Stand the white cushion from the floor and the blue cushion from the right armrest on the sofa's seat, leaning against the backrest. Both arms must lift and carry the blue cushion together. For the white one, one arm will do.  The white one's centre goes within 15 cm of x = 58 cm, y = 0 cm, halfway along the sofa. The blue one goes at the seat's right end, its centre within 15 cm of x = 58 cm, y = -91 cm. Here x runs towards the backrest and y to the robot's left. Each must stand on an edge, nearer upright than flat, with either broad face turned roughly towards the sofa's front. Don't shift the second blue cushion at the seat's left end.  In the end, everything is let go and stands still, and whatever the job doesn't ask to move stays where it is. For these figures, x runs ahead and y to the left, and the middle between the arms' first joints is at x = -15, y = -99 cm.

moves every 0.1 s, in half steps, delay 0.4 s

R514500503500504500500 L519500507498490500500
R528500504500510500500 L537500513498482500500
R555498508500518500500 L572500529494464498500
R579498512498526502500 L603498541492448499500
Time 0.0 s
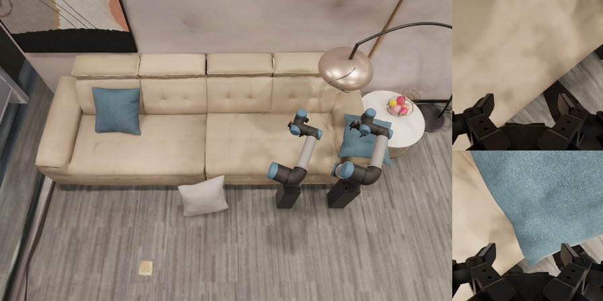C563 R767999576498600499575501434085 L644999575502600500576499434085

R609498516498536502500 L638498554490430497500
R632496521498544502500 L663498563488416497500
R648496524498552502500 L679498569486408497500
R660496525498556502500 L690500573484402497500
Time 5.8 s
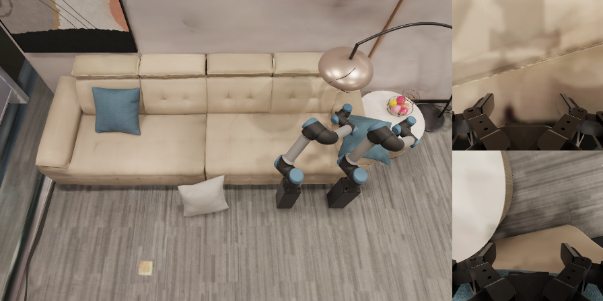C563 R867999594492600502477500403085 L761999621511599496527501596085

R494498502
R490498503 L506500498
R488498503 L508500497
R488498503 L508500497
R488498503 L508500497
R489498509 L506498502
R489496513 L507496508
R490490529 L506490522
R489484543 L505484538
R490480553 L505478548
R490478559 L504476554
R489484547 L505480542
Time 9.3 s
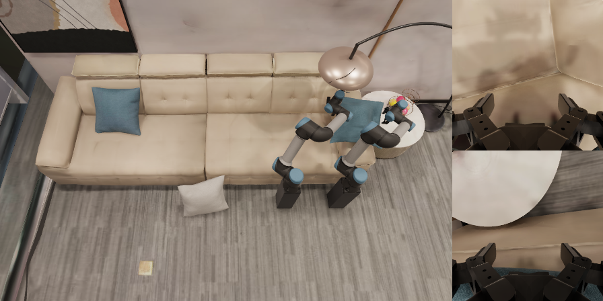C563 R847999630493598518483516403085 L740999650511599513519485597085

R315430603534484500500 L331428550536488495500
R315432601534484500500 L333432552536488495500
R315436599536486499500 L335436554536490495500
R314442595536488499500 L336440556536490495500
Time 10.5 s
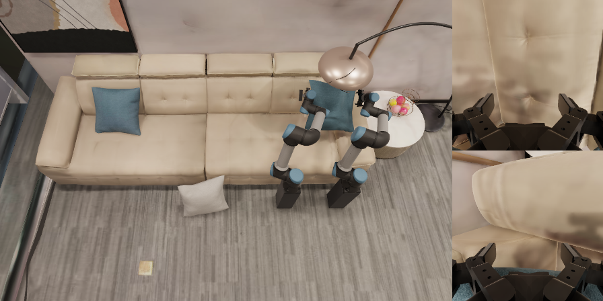C563 R786999670491581558498558418085 L677999673510582556504443582085

R348534567541504507500 L376508589540508503500
R350540563541506507500 L380510591540510505500
R358546562539506507500 L388514590538510505500
R364550562537504507500 L396518590536510505500
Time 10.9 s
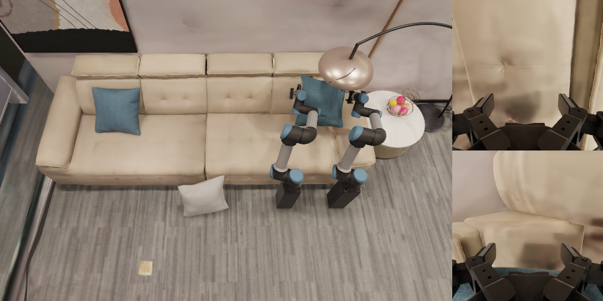C563 R770999679491572569498569427085 L661999682509573568505432573085

R386556564528504506500 L418530584530508504500
R406560565522502504500 L438540581524506502500
R432560561516500503500 L463548573516506501500
R450560558510498501500 L483552565510504501500
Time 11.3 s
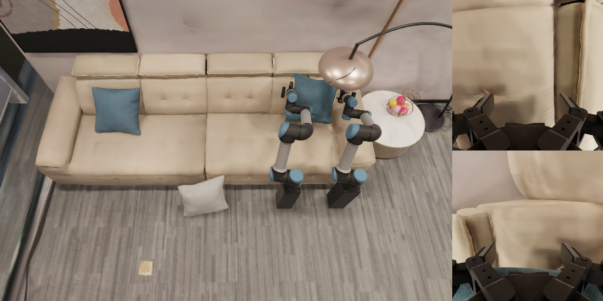C563 R752999688492558581493581442085 L643999695510560579509420559085

R464554551506498502500 L496550556506504500500
R471548544 L503546548
R476538534 L509538537
R478530528 L510530529
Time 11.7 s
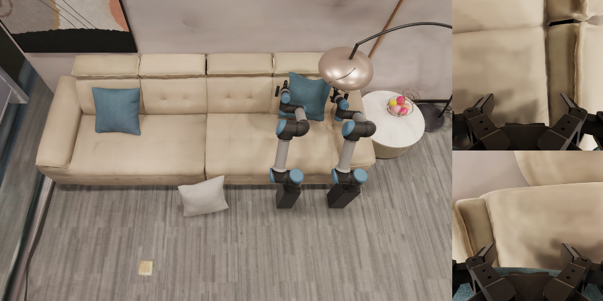C563 R742999696493549587490586450085 L634999704511551585511414550085

R479518518 L511520519
R481510509 L511512511
R480504505 L513506507
R480500501 L512502503
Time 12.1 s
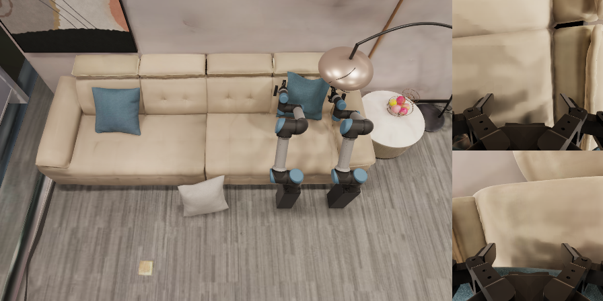C563 R741999702493548588490587452085 L632999711511550586511414549085

R480500499 L512500501
R480498499 L512498501
R480498497 L512498501
R480498497 L512498501
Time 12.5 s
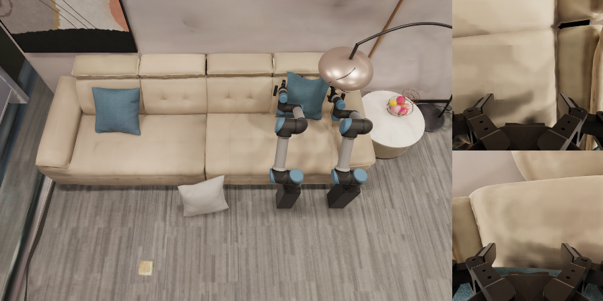C563 R741999704493548588490587452085 L632999712511550586511413549085

R488498495 L504496498
R495498492 L496496496
R513496487 L475490492
R531494480 L457486487
R541482455 L432470453
R549470430 L414456416
R545456403 L399446377498500502500
R540446383 L389440348
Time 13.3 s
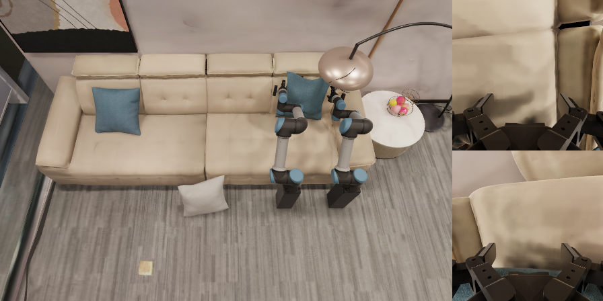C563 R741999704493548588490587452085 L632999712511550586511413549085

R533440369 L372456331492496505500
R528436362 L359474320486494505500
R526434358 L345500319478490508500
R526434356 L335522317473486510500
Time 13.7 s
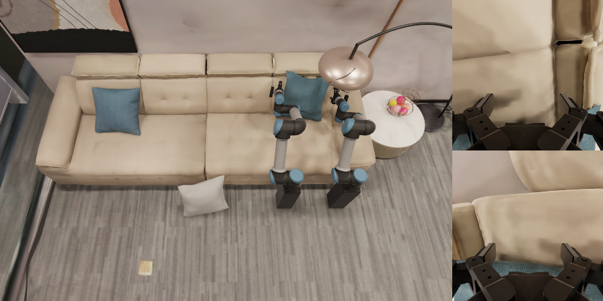C563 R746999698492548587490587452085 L624999706512550586511413549085

R522438362 L327538320467484510500
R521442370 L323546320465484513500
R518450390 L321552320463482513500
R514460409 L321554320461482513500
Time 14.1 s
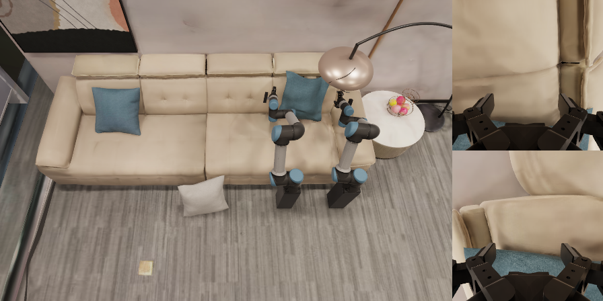C563 R750999683492548587490587452085 L608999687510554584512416552085

R510472437 L321554318461482513500
R505482460 L319556318459482513500
R502490476 L319556318459482513500
R501494486 L319556318459482513500
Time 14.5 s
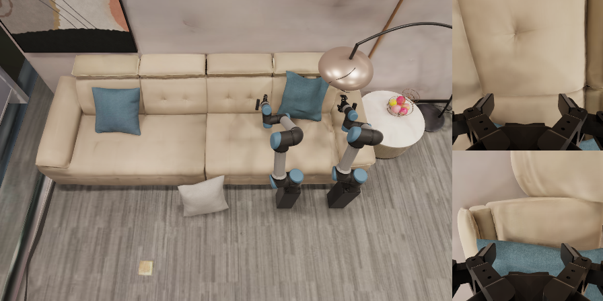C563 R753999665492548588490587452085 L585999663501566575512426566085

R499496492 L319556318459482513500
L321554318459482513500
L321554318459482515500
L321554318459482515500
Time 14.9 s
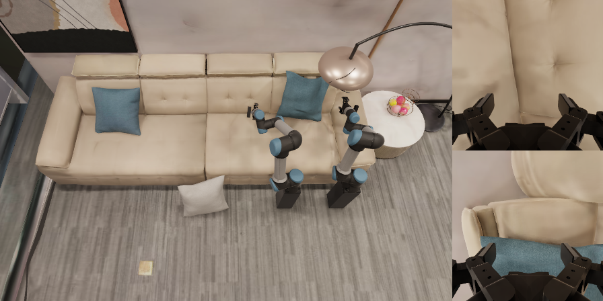C563 R754999660492547588490587452085 L563999642492578562510438578085

L321552318459482515500
L321554320459482515500
L321554320459482513500
L319556320459482513500
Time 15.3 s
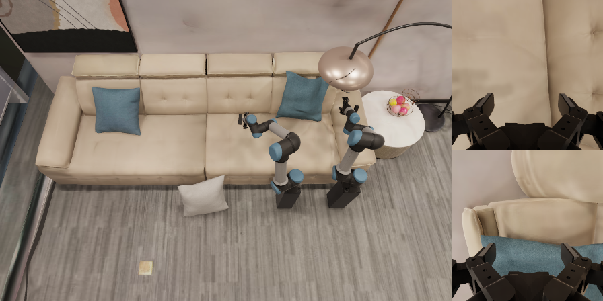C563 R754999659492547588490587452085 L541999621483586547507453588085

L319556320459482513500
L319556320459482513500
L321556318459482513500
L321556318459482513500
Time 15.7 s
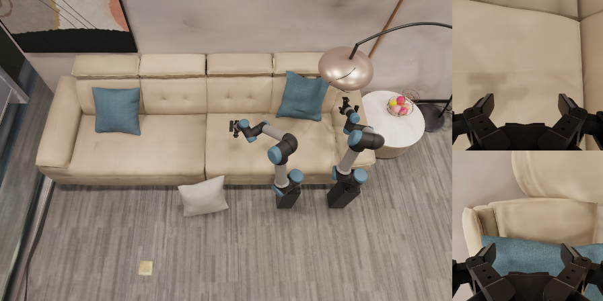C563 R754999659492547588490587452085 L522999603475591533503467594085

L321554318459482513500
L321554318459482513500
L323556320461482513500
L325558322461482513500
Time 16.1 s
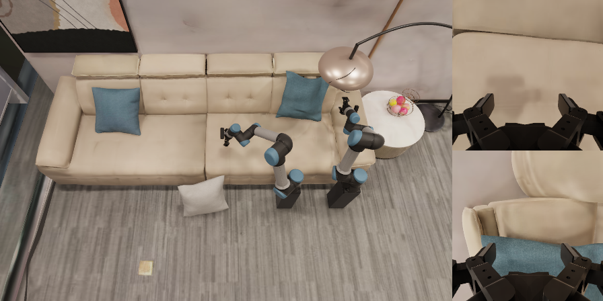C563 R754999659492547588490587452085 L498999580467594513496485599085

L329560326465484511500
L333564329465484511500
L338568335469486510500
L344572339471486508500
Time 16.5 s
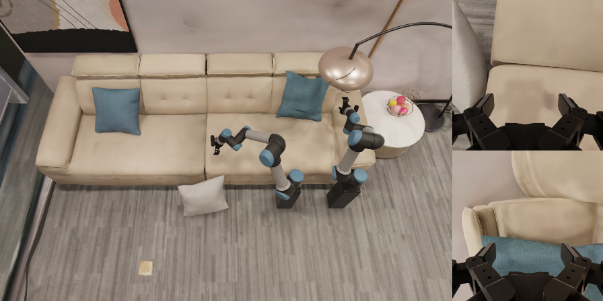C563 R754999659492547588490587452085 L476999559462592495489501599085

L351578344472488508500
L355582348474488508500
L361586354478490508500
L368590359480492507500
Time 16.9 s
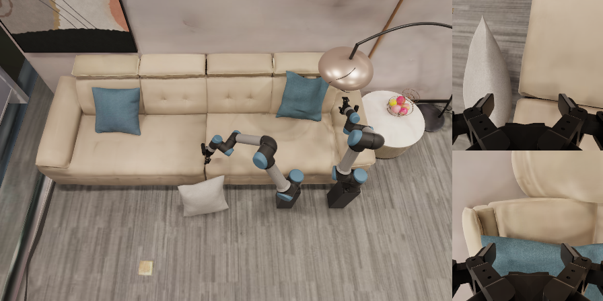C563 R754999659492547588490587452085 L456999539459589479482515597085

L376588368482492505500
L387584378484492505500
L406572396486494503500
L424560415488496503500
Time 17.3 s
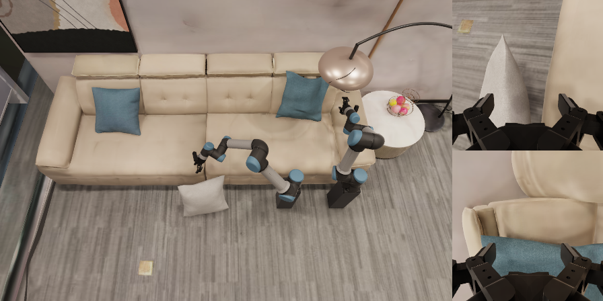C563 R754999659492547588490587452085 L440999523457585469478524595085

L448542440492496503500
L467526462
L482514477
L491508487
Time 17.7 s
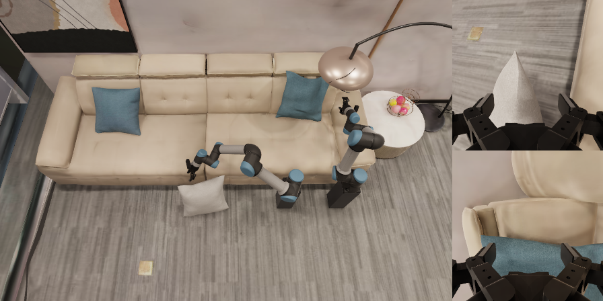C563 R754999659492547588490587452085 L424999507456581461474530592085

L497504490
L499502492
L500502494
L500502494
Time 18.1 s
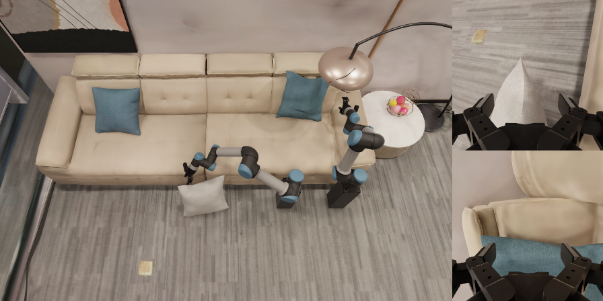C563 R754999659492547588490587452085 L420999502456580459473532591085

L500502494
L500502494
L500502494
L500502496
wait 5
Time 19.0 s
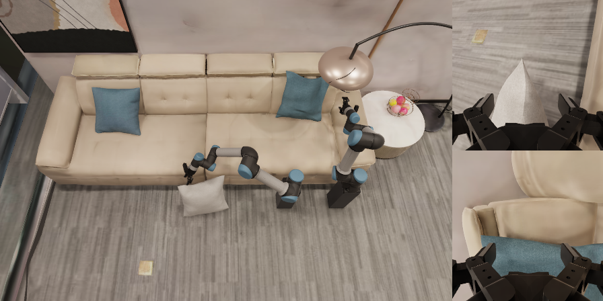C563 R754999659492547588490587452085 L419999501456580458472532591085

L495508492
L489516485
L478532471
L467546458
L463558453
L460566449
L465566452
L471564458
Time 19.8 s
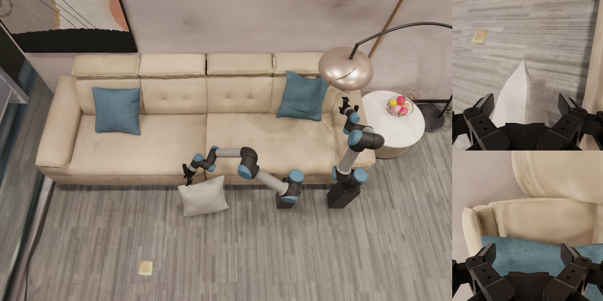C563 R754999659492547588490587452085 L418999499456579458472532590085

L477558466
L482552473
L486542479
L489534485
